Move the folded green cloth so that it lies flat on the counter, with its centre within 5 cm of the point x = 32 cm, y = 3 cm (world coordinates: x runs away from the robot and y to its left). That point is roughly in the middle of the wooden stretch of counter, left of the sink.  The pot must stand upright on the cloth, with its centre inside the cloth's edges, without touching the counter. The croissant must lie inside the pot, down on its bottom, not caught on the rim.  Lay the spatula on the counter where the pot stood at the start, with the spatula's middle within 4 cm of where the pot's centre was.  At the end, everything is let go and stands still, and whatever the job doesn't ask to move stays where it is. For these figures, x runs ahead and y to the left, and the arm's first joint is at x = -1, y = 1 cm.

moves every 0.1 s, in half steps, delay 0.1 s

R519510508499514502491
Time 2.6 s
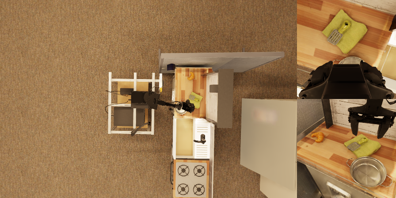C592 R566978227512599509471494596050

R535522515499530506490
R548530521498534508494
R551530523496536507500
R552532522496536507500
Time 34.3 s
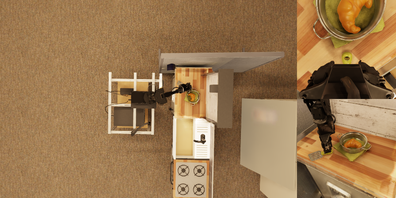C592 R559999260500600500567500574044

hold
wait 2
R500514500
R500530500
R498536499
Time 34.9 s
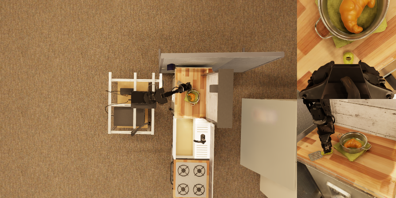C592 R559999260501600500566499575044

R497534496
R498520499499500502494
R496508498501502503494
R498500499502502501488
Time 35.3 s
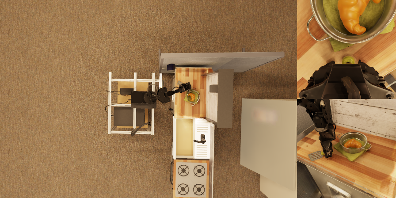C592 R559999260500600500566500575039

R499500497500500500488
R499500497500500500488
R501500498500502500488
R501500498500502500488
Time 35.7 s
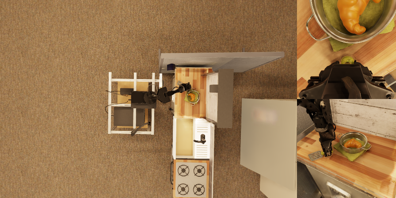C592 R559999260500600500565500576024

R501500498500502500489
R501500498500500500494
R500500500500500500494
R500470500500500500494
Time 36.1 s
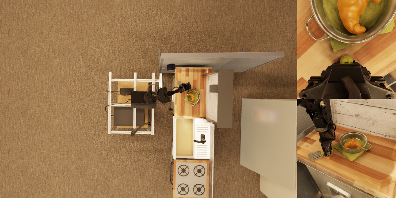C592 R559999260500600500565500576021

R500440500500500500504
R500454500
R506478501
R500494500
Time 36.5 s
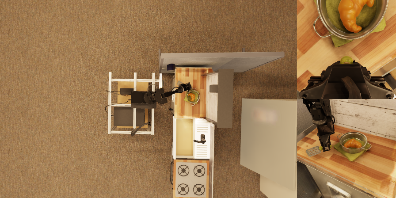C592 R559999260500600500566500575021

hold
hold
R498476483500504500500
R498456467500506500500
R501464444501510498500
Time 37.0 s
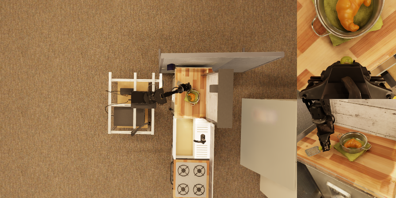C592 R557996258498600500566501575021

R501484428501512498500
R497496421500516500500
R495498443500512500500
R495498443500510500500
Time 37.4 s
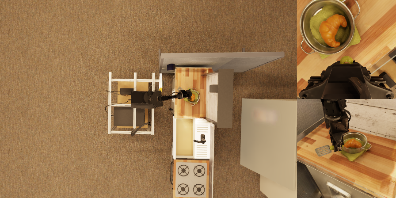C592 R558993245500600500572500569021

R493500433500512500500
R493502421500516500500
R495502443500512500500
R494504444500512500500
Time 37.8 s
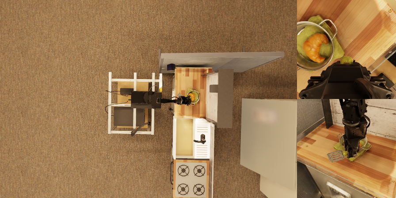C592 R558993235500600500576500565021

R493506433500512500500
R494506424500514500500
R496504445498512499500
R500518459498510499500
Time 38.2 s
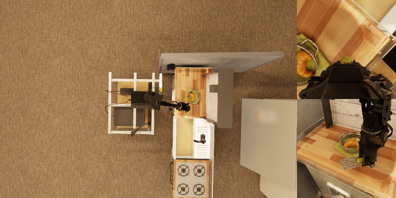C592 R556994222499600500581501558021

R500530466
R499534468500504500500
R500522479
R500520488
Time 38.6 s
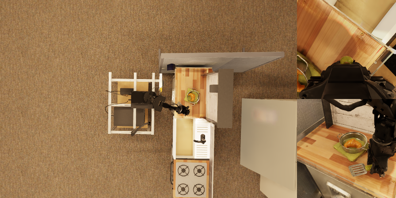C592 R556999217499600500583501556021

R501520494
R498522495
R497520496
R497518496
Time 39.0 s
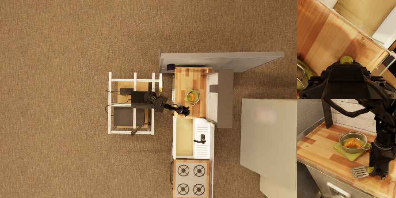C592 R557999216500600500583500556021

R497518496
R497518496
R496514498
R496508498500500500514
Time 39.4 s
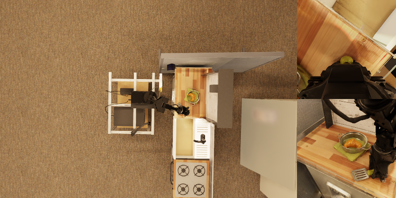C592 R557999216500600500583500556021

R497504496500500500513
R497504496500500500508
R499504497
R498504499
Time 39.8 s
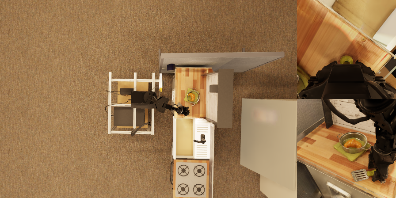C592 R557999216500600500583500556033

hold
hold
hold
R501478498
R500456500
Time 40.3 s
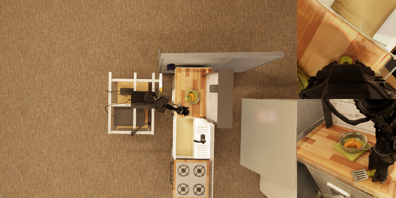C592 R556999216499600500583501556033

R500432500500500500517
R505414498499500497517
R505418498497500496510
R505426498
